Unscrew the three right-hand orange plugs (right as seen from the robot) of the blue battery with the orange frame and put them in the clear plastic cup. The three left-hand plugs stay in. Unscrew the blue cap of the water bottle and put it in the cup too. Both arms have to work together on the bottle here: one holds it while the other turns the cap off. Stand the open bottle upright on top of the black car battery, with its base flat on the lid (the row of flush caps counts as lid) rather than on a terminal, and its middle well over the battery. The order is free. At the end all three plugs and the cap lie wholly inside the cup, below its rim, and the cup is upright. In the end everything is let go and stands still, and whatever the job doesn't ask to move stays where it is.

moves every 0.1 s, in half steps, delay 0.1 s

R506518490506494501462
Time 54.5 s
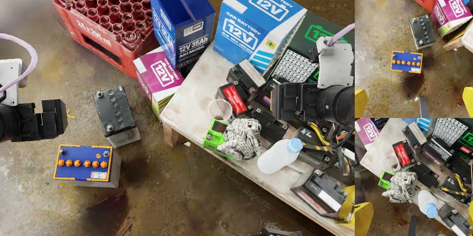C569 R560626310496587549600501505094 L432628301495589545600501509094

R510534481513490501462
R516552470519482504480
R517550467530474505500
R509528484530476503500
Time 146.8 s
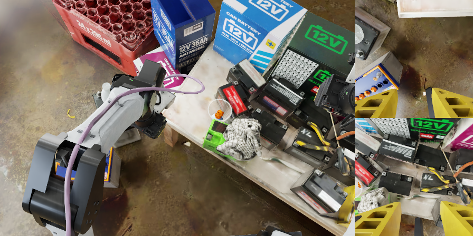C569 R584644317514592538593501463038 L479698318504600506583500444034

L452506497507500494500
L454506498507500494500
L452508499509500494500
L441518493507500494500
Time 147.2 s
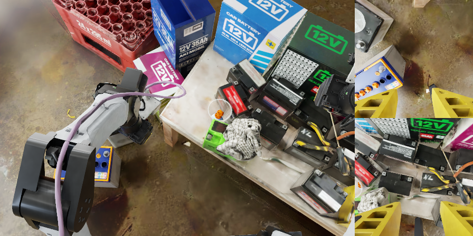C569 R584644317514592538593501463038 L469704316503600504584500445034

L450508497507500494500
L453510501507500494500
L451514501509502494500
L441526493505500497500
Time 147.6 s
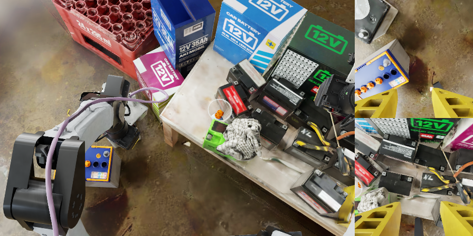C569 R584644317514592538593501463038 L460709314503600504585500447034

L449520493
L452522495
L447532492503502497500
L435544484500500498500
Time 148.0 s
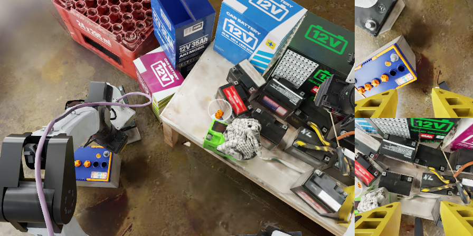C569 R584644317514592538593501463038 L450714312502600505585501448034

L447536486
L450534489500500498500
L446534490
L437544484500500498500
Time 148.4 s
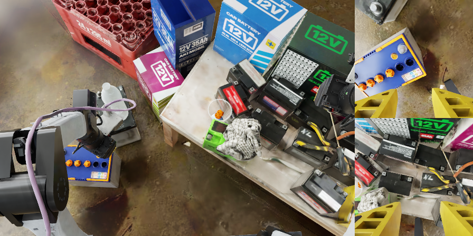C569 R584644317514592538593501463038 L441720310502600504586500449034

L447536484
L450536487498502500500
L446536490500502500500
L437542486
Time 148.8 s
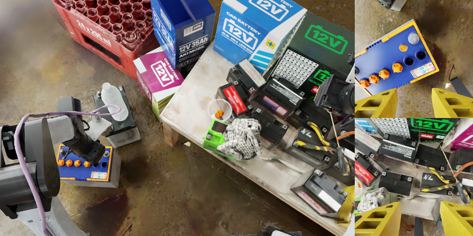C569 R584644317514592538593501463038 L432727307502600501587499451034

L437548484498498500500
L449544491
L463540498500502502500
L473524506
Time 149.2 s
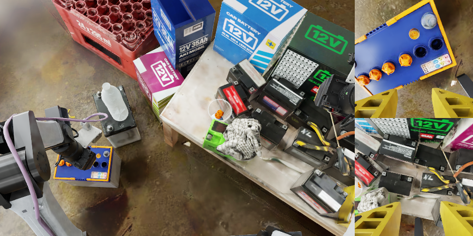C569 R584644317514592538593501463038 L424736303502600498588497452034

L478520513
L485518514505500503500
L490520511
L491516506
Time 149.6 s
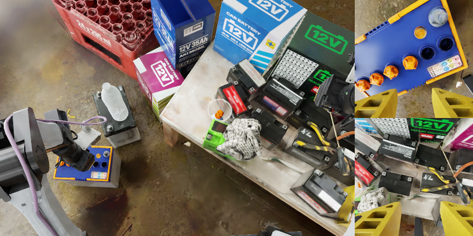C569 R584644317514592538593501463038 L422740303500600499588499452034

L494514508502498500500
L494508508
L494508508
L494510508
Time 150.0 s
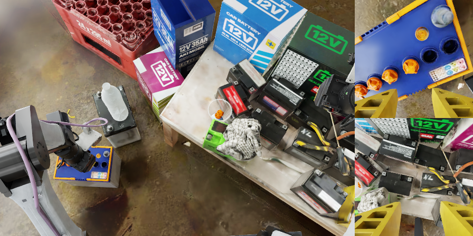C569 R584644317514592538593501463038 L422743303500600499588499452034

L494510508500496500500
L495506505
L495500505
L497496505
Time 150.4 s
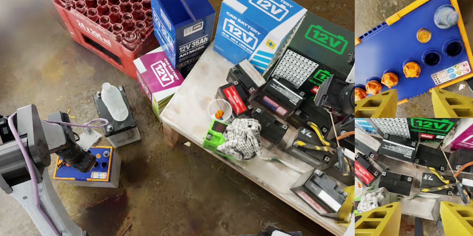C569 R584644317514592538593501463038 L421744303500600498588500452034

L497496505
L497496505
L497496505
L497496505
L499498502
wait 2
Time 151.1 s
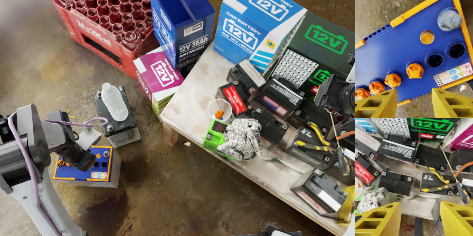C569 R584644317514592538593501463038 L421744304499600499588500452034

hold
hold
hold
hold
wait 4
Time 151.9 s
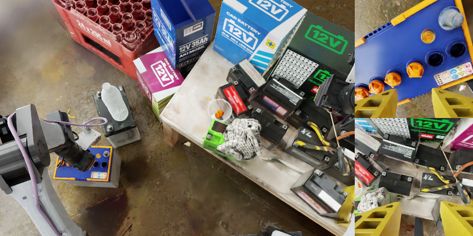C569 R584644317514592538593501463038 L421744304499600499588500453034

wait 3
L500512500
L500526500
L498526500
L497528505
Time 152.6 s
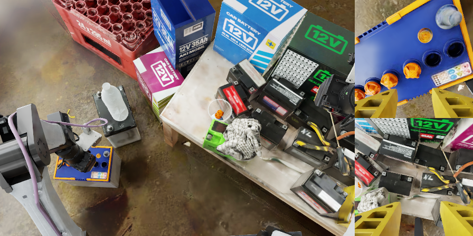C569 R584644317514592538593501463038 L422747302501600496588498453034

L494524512
L493520516507502503500
L495520514507502503500
L494520512507502503500
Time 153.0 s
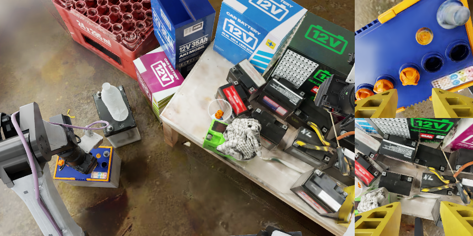C569 R584644317514592538593501463038 L421750302501600497588498453034

L494520512
L496516511
L496514511
L495514514
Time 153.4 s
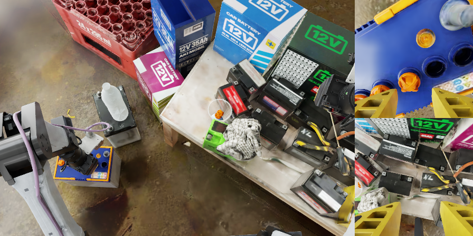C569 R584644317514592538593501463038 L421752302501600497588498453034

L496512511
L496510511
L496506509
L496504509
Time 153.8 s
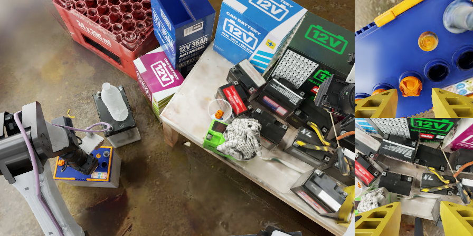C569 R584644317514592538593501463038 L421753303500600498588499453034

L498504509
L497504507
L497504507
L497504507
L497504507
L497504507
L497504507
L499504504
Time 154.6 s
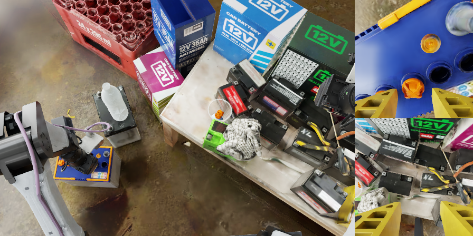C569 R584644317514592538593501463038 L421753303500600499588499453034

hold
hold
hold
L500500502500502500494
L500500502500500500494
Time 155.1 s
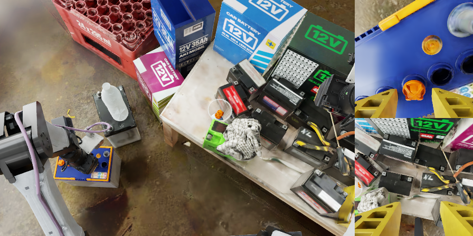C569 R584644317514592538593501463038 L421753304500600499588500453032

L500500500500500500488
L500500500500500500488
L501500498498500500488
L500500500498500500490
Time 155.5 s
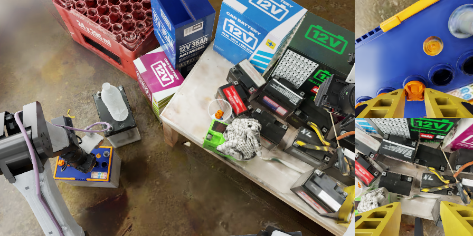C569 R584644317514592538593501463038 L421753304500600499588500453017

L500500498498500500491
L500500498500500500494
L500500498500500500494
L500500500500492500504
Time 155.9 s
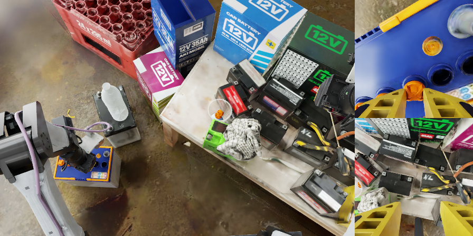C569 R584644317514592538593501463038 L421753304500600499588499453017

L500500500500484500500
L500500500500468500500
L500498500500452500500
L500498498500442500500
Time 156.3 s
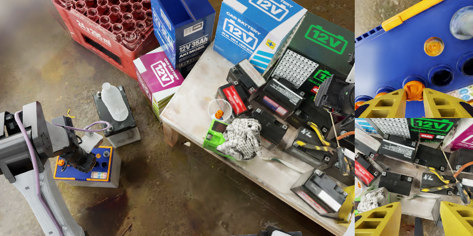C569 R584644317514592538593501463038 L421753304500600499592499460017

L500498498500436500500
L500498500500434500500
L500498498500434500500
L500496498500434500500
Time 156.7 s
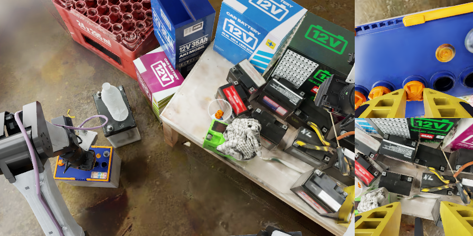C569 R584644317514592538593501463038 L421753304500600499599500488017

L500496498500434500500
L500496498500434500500
L500496498500434500500
L500494498500436500500
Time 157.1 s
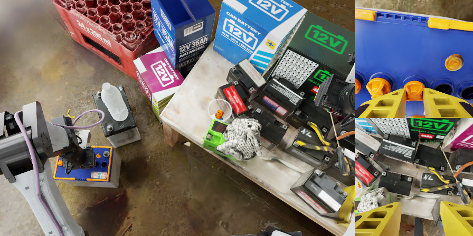C569 R584644317514592538593501463038 L421753304500600499598500517017

L500494498500436500500
L500494498500436500500
L500494498498434500500
L500492498498434500500
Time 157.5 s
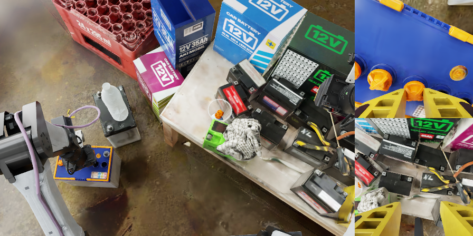C569 R584644317514592538593501463038 L421753304500600499589500545017

L500492498498434500500
L498492499498436500500
L498492499499436502500
L500492498500436502500
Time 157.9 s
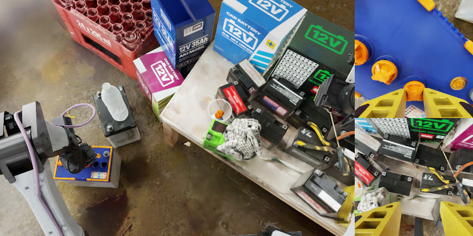C569 R584644317514592538593501463038 L421753305501600498573501569017

L500492498500434502500
L500492498500450502500
L498494499500468502500
L498494499500482502500
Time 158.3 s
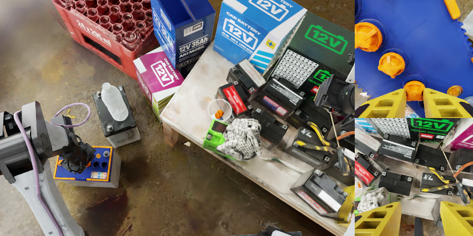C569 R584644317514592538593501463038 L421753305501600498555501584017

L498494499500488502500
L498494499500492502500
L498494499500494502500
L498494499
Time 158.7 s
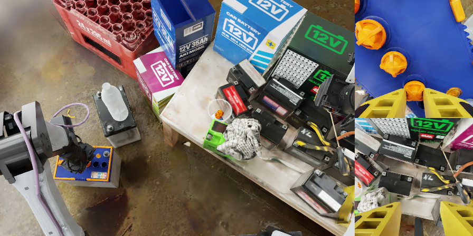C569 R584644317514592538593501463038 L421753305501600498552501585017

L500494498
L498476499
L500458498
L500428498502504501500
L500402498502514501500
L513388503505526503500
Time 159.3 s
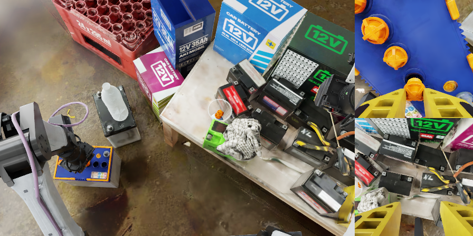C569 R584644317514592538593501463038 L421746305501600500553500585017

L530388503503536503500
L564398503501544504500
L594408505499552502500
L610412505500554502500
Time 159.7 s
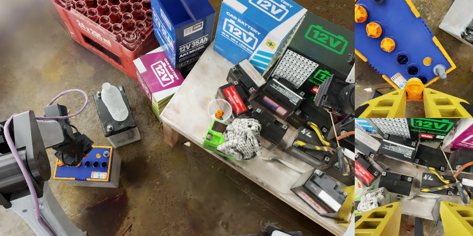C569 R584644317514592538593501463038 L428731309500600505569496573017

L610414505501552504500
L606412506503550503500
L605412508503550505500
L604410515503548505500
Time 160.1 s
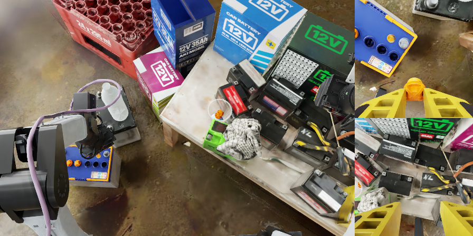C569 R584644317514592538593501463038 L447719312502600507586495550017

L602406523507548504500
L602404525510548506500
L600404522508548506500
L601404520508550506500
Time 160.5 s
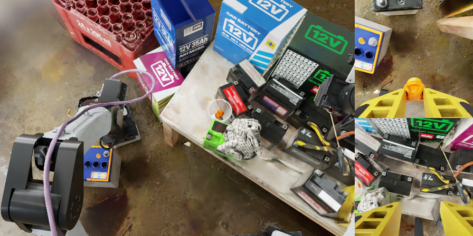C569 R584644317514592538593501463038 L465707317504599511597493525017

L599402520508550506500
L599404518508550506500
L598408516508550506500
L589428512506546507500
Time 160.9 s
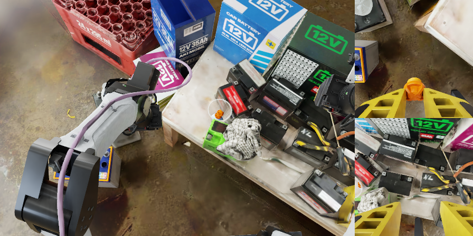C569 R584644317514592538593501463038 L484693323508598515600492498017

L579452506504542509500
L564474501500536510500
L564482503500534510500
L570480510502534510500
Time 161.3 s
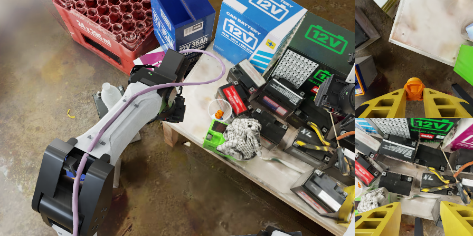C569 R584644317514592538593501463038 L497687325510598515597493478017

L578478517506536507500
L582484516508536506500
L579492514506536509500
L573496514506532509500
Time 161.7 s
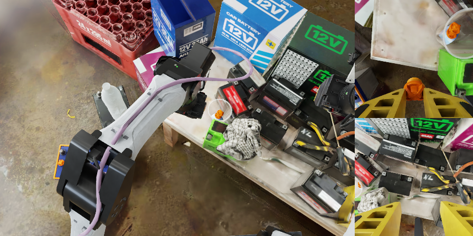C569 R584644317514592538593501463038 L512685329513598516592495461017

L569500513506530507500
L558498511506528507500
L547496509506524507500
L532496507506518507500
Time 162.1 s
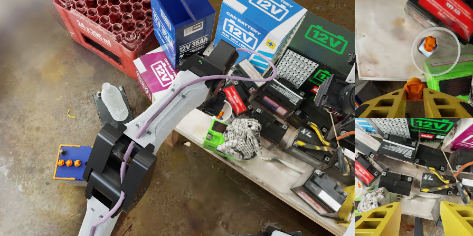C569 R584644317514592538593501463038 L523687332514598516585496448017

L527496502506514507500
L523496503503512505500
L524494505505512505500
L522494505505512505500
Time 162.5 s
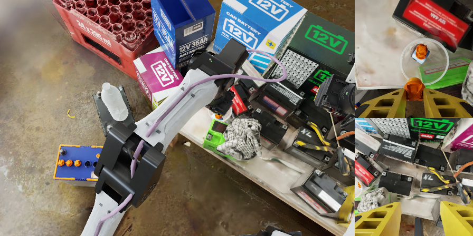C569 R584644317514592538593501463038 L527687333515598516582497443017

L519496502503510505500
L519496502503510505500
L519496502505510505500
L518496500505508505500
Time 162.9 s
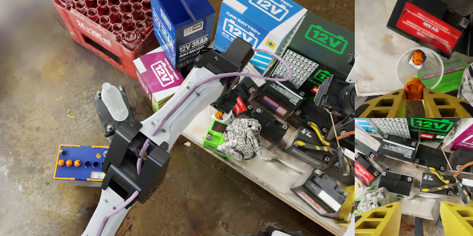C569 R584644317514592538593501463038 L530687334515598516579498439017

L514496499505506505500
L508494500503504505500
L504494499503504505500
L502494500
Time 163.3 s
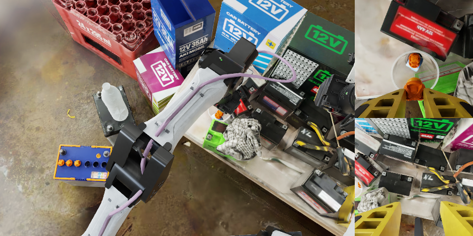C569 R584644317514592538593501463038 L531687334515598516578498438017

L500496500
L502496500
L502494500
L502494500
L502494500
L502494501
L502494501
L502496501
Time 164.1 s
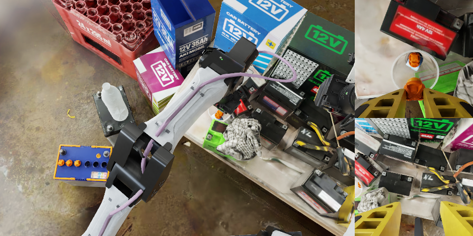C569 R584644317514592538593501463038 L531687334515598516578498437017

hold
hold
L500516500
L500536500
L500552500
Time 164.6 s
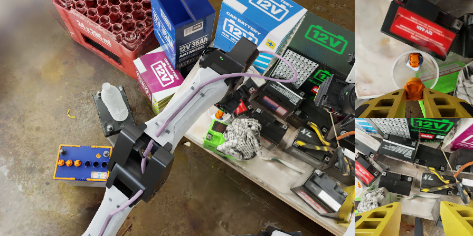C569 R584644317514592538593501463038 L531688333514598516578499437017

L500554500
L506540507506500499500
L506532509508500498500
L508524508508500498500
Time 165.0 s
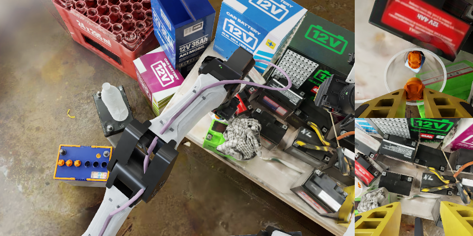C569 R584644317514592538593501463038 L531696332513598515578499437017

L506524507
L505522505
L503522505
L500526502
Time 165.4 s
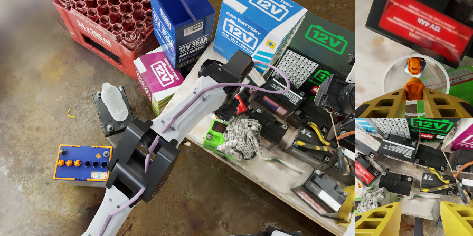C569 R584644317514592538593501463038 L531698333514598516577499437017

L500528500
L500524500
L500518502
L500514502
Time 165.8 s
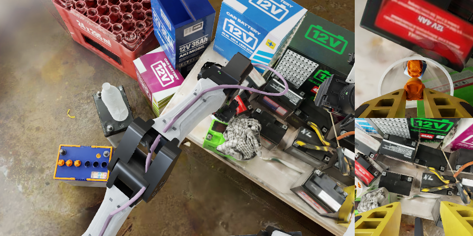C569 R584644317514592538593501463038 L531701333514598516577499437017

L500510500
L500510500
L500510498
L498510499
L500510498
L498510499
L498510499
L498510499
L498510499
L498510499
L500508500
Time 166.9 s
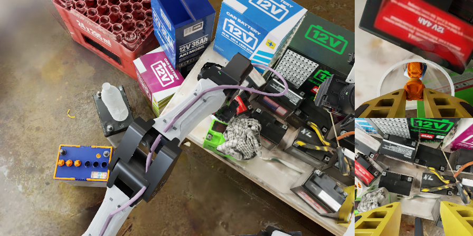C569 R584644317514592538593501463038 L531701333514598517577499437017

L500506500
L500504500
L500504500
L500504500
L500504500
L500504500
L500504500
L500504500
L500504500
L500504500
L500504500
